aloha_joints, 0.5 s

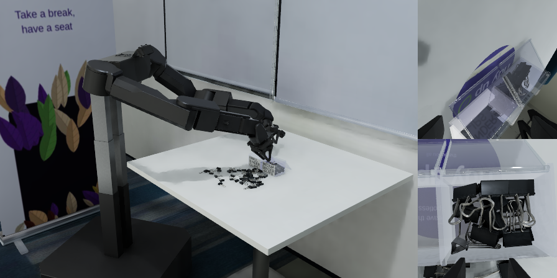R joints -72 -2 91 -35 -72 16 48, 619 65 73, 28 32 -91, 83 -56 6, 28. L joints 45 -29 -29 49 113 35 -58, 598 263 58, 40 -72 -56, 62 -24 75, 60. Camera 987 -1670 802, -32 88 -34, 94 34 0
[0.786, -0.512, -0.498, 0.863, 1.974, 0.615, -1.014, 0.60, -1.254, -0.030, 1.592, -0.615, -1.254, 0.280, 0.846, 0.28]

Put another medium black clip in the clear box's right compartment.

[0.786, -0.512, -0.498, 0.863, 1.974, 0.615, -1.014, 0.61, -1.321, 0.085, 1.654, -0.686, -1.173, 0.601, 0.797, 0.22]
